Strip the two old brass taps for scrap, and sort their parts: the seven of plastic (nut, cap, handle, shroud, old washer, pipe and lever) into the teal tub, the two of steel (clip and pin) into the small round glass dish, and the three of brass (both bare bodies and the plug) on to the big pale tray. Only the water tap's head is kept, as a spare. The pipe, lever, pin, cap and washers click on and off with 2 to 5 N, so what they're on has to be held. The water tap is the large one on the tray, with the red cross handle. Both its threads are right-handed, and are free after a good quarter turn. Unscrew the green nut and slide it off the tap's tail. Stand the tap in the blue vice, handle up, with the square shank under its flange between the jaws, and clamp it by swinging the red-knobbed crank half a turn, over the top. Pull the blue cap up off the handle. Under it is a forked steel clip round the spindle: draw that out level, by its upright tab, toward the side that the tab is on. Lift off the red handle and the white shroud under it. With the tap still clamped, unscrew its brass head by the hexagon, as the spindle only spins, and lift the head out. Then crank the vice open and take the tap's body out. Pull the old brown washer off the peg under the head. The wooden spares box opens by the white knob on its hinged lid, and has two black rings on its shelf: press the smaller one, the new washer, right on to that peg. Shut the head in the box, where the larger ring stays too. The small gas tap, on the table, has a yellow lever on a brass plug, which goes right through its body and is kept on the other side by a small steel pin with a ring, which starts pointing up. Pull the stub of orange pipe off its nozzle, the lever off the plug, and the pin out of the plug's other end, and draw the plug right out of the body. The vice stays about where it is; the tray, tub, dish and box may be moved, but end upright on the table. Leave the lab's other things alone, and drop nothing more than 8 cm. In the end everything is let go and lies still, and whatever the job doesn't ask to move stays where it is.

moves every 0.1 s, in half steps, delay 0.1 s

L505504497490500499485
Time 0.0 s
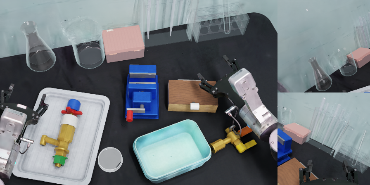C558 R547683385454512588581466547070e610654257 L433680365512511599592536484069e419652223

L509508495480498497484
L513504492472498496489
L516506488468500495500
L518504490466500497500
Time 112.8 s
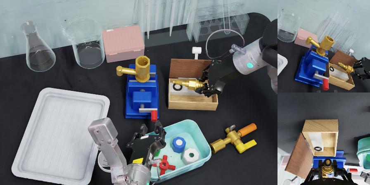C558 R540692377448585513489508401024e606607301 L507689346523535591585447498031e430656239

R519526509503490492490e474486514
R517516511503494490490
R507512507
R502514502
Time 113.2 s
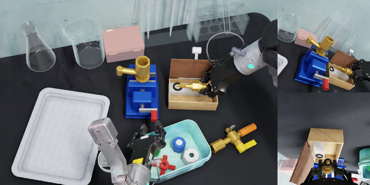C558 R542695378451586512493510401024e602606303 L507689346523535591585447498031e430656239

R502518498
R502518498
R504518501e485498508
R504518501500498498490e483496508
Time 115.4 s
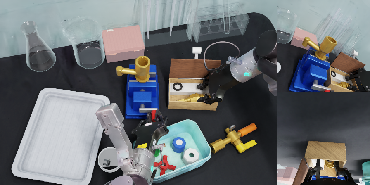C558 R543705378452587511494509401032e597610305 L510693357523534591585448498016e436657245

L498476500
L492470501
L486472500
R500474500 L482476501
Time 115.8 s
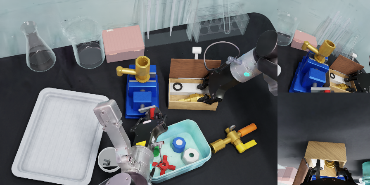C558 R543705378452587511494509401032e598608304 L508689356523535591585448498016e434656245

R500446500 L478480501
R497426508503512507504 L473484502
R497426510503524508500 L471488502
R495444507503532510500e547466481 L471496502
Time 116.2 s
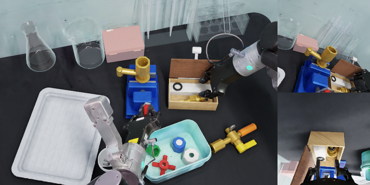C558 R543695379451586515485509402035e603604303 L503686357523535591585448498016e431654244

R493456509502534512500 L469500502
R497468504500534512500 L469508502
R495468505502536514500 L469514502
R493466505502536514500 L471520502
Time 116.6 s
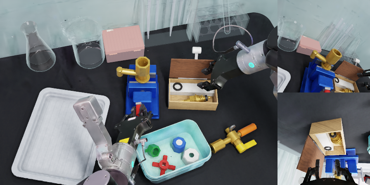C558 R542687381450581530459508409036e611601299 L499687357524534591585447497016e428653242

R493470503500536512500 L471526502
R493470505500536512500 L478534501
R492470503500534512500 L484538500
R493472503502536512500 L492524499
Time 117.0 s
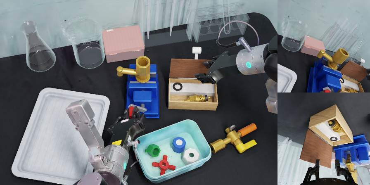C558 R541682382454577543436504424036e616602295 L495692357523534591585448498016e427653241

R493472503502536512500 L498510498
R494478499500528512500 L500504498e505506493
R494480501501522510500 L500504498
R496488501482542528500 L500504498
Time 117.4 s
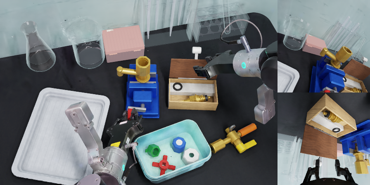C558 R541678383458574553421500438036e619604293 L495692357523534591585448498016e427654241

R494494499465564547500 L500504498
R500500500460572553500 L500504498
R504502499460572553500 L500504498
R504502501460572553500
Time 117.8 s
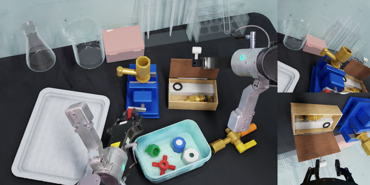C558 R540676383459573554409462483036e619608292 L495692357523534591585448498016e427654240

R502502498460572553500
R500500498460570553500
R498500498460570553500
R498500498460570553500e498540488
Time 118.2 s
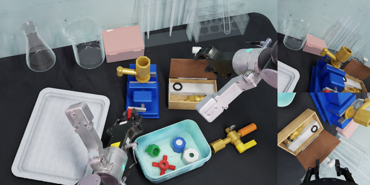C558 R540676383459573554438434542036e620613290 L495692357523534591585448498016e427654240

R495502495460570553500e494544487
R495504495460570553500
R495502495460570553500
R496500497460570555500
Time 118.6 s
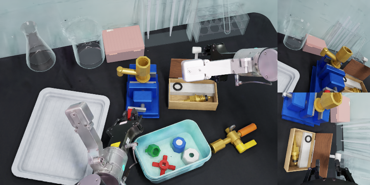C558 R540676383459574554505443582036e618622287 L495692357523534591585448498016e427654240

R496502497460570555500
R496502497460572553500
R497504495460572553500
R490502497479548535500
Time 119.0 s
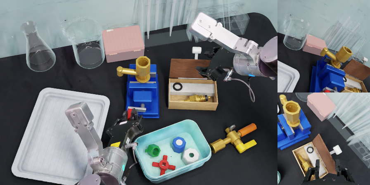C558 R541676384460573555565480574036e614632284 L495692357523534591585448498016e427654240

R488502496498528516500
R488498500504526511500
R490498501506532513500
R488498500506536513500
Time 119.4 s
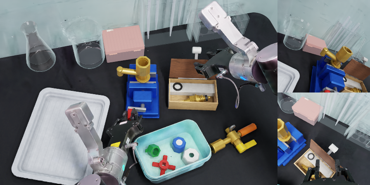C558 R541675385466569563579485559036e608643280 L495692357523534591585448498016e427654240

R484500498506536513500e444554471
R482498499506534513500e441546475
R488496502506534511500
R486496502506534513500
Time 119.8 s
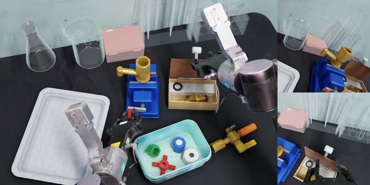C558 R540675387482563576594489531036e594654274 L495692357523534591585448498016e427654240

R484496502508534513500
R486496502508536513500
R486498502506536513500e435516486
R486500502504528511500e456506496
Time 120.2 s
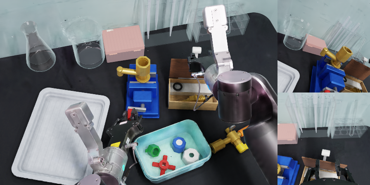C558 R539674388499557582600496504036e580660269 L495692357523534591585448498016e427654240

R490498503505522509500
R492496501503512505500
R494500499
hold
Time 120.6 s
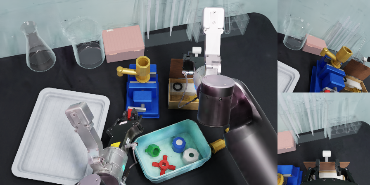C558 R538674388505555583600500495036e574661269 L495692357523534591585448498016e427654240

hold
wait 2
R500506514 L500502498500500500515
R500516528 L500502498500500500515
R503520535 L500502500500500500512
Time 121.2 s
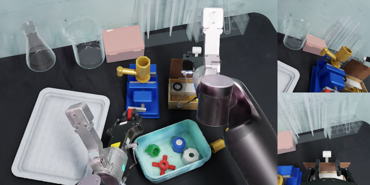C558 R537676390505556583600500495036e574660270 L495693357523534591585448498027e427654240

R503520535
R504516531e512484528
R502514529e512484526
R505506519500498498473
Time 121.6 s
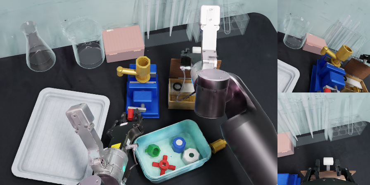C558 R538679396504556583600500495036e575658274 L495693357523534591585448498029e428654240

R501500508500498500473
R502498502500500500483
R500498500500500500489
R500498500500500500489
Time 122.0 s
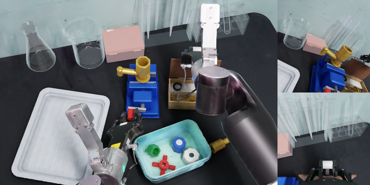C558 R538680397504556583600500495021e576657275 L495693357523534591585448498029e427654240

R500498500500500500488
R499494482 L496484485
R500492462 L492468471
R497496449 L493452481501512506525
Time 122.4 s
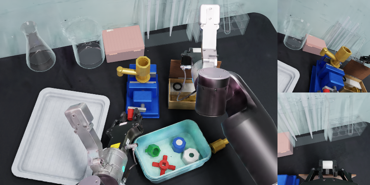C558 R538679394504556583600499495021e576658273 L494690354523534591585448498029e425652240

R498502445 L497444495504522513525
R498508445 L495440521508526515517
R498514445 L500448530508528515500
R498522447 L497452536508526517500
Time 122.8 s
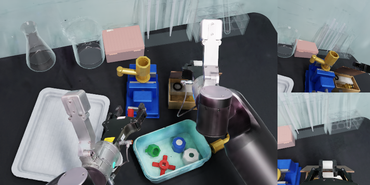C558 R537680383504556583600500495021e579662265 L495680356537534587588457480053e418647242

R497528449 L494456538506526517500
R497536451e523508465 L496462530504522513500
R498542455e523506469 L492470525504516511500
R500548462 L496486514522524542500
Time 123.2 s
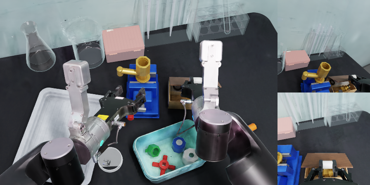C558 R537685375504555583600500495022e581664258 L495673362546535581587465465053e415641248

R499554464 L495496505540532571500
R500556470496500499490 L498502498545534579500
R500556476 L498502498545534579500
R500532488 L500502498545536579500
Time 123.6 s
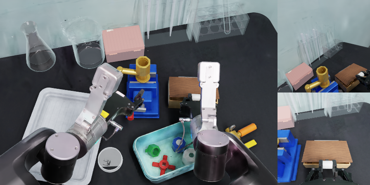C558 R537695369504556583600500495022e584665253 L495672363547535581577529443053e411632253

R501514494 L500500498545536579500
L498502498545534581500
L498502498545534581500e493462521
L500500498545536579500e495462521
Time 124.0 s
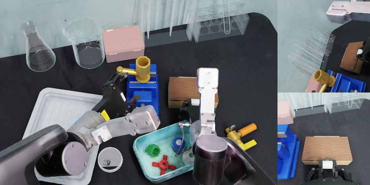C558 R537697368504556583600500495022e584665252 L496672363547536581527581448053e409623259

L498502498543534577500
L498502500545534579500
L500500498545536579500
L503500496545536579500
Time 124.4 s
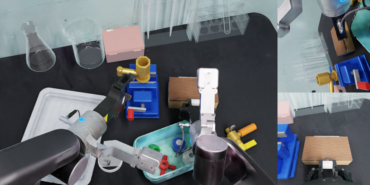C558 R537697368504556582600500495022e584665252 L495672362547536581465592480053e409614264

L500500498545534579500
L505500497545536579500
L504500499545536581500
L500502498545534581500
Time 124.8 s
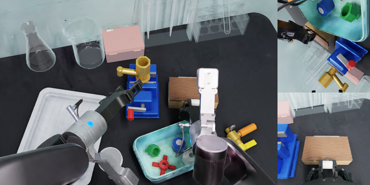C558 R537697368504556582600500495022e584665252 L495672362546536581420555521053e412604270

L500500498545536579500e523456526
L501502506529528549500e509482509
L499504518511520520500
L500504528506522511500
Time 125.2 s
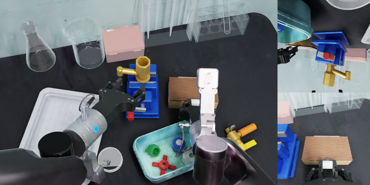C558 R537697368504556582600500495022e584665252 L496672363549535580413517546053e415598274

L499502532508526513500
L497502524505516509500
L495502519503512508500e500512500
L502504514503516508500e500516500
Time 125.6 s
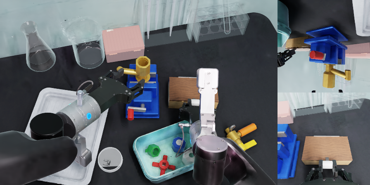C558 R537697368504556582600500495022e584665252 L497672369559536573421508560053e417598276

L495502519505512505500
L496504516503510505500
L501506508501508504500
L501504510501508504500
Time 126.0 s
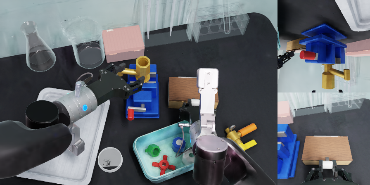C558 R537697368504556582600500495022e584665252 L496672372563535569425504566053e418599276

L501504510503510505500
L498506512503512507500
L499506506501508504500
L498506502
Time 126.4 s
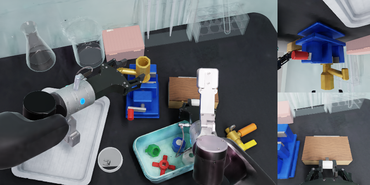C558 R537697368504556582600500495022e584665252 L496672374567536565430499572053e420599278

L501506496
L501506496
L501506496
L500506498
hold
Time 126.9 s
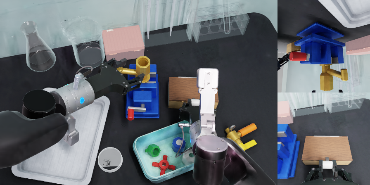C558 R537697368504556582600500495022e584665252 L496672374567536565430499572053e420600278

hold
hold
hold
R500500500500500500516 L511506510
R500500500500500500516 L521510521
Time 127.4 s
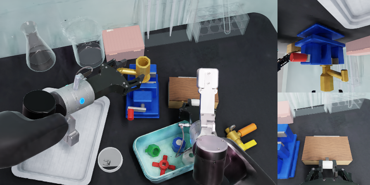C558 R537697368504556583600500495023e584665252 L496673375567536565430499572053e422601279

R500500500500500500513 L528512526
L526514528
L525514524
L523512522
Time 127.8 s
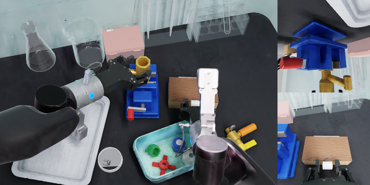C558 R537697368504556583600500495036e584665252 L502676380567536565430499572053e427604282

L514506512500500500467
L505502505500500500468
L500500502498498500477
L500500500498498500487
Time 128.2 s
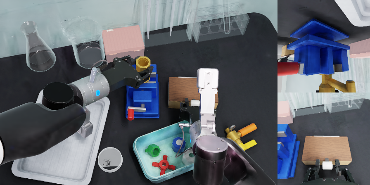C558 R537697368504556583600500495036e584665252 L503677381567536565430500572035e429605283

L500500500500500500487
L500500500500500500487
R500480484 L500484500
R502458470498498500500 L500468500
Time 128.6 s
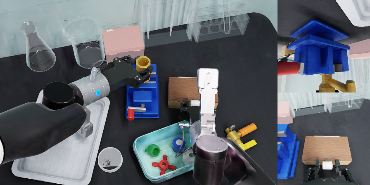C558 R537696367505557582600499495036e586665251 L503676381566537565430500572035e429604283

R523454469496482501506 L500452502
R550462475492470499506 L501442506
R577472483491468495500 L503442507
R574476489491466495500 L501442506
